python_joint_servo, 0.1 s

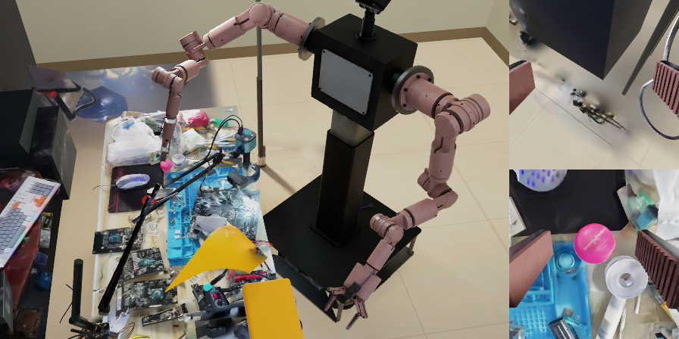R joints -53 51 75 -81 39 100 60, 565 -468 92, 20 -17 -97, -64 -76 0, 64. L joints -82 -99 94 -98 18 42 -25, 583 442 -7, 75 0 -67, 1 -100 1, 81. Torso joints 108. Base. Camera 1385 922 1512, -50 -53 -69, -73 69 0
right.servo_j([-0.923, 0.889, 1.309, -1.417, 0.676, 1.742, 1.044])
right.gripper.move(0.064)
left.servo_j([-1.428, -1.726, 1.637, -1.719, 0.320, 0.742, -0.431])
left.gripper.move(0.081)
torso.move(0.108)
base.move(0.000, 0.000, 0.000)

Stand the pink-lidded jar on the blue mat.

right.servo_j([-0.930, 0.897, 1.306, -1.413, 0.669, 1.722, 1.044])
right.gripper.move(0.065)
